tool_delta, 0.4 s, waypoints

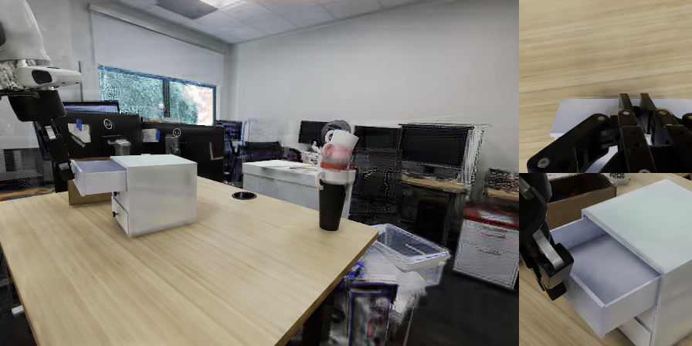R -404 130 522, 17 98 13, -65 1 76, 14. Camera 277, 1 21 98, 100 -5 0

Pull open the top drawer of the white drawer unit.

R520507500498505501486
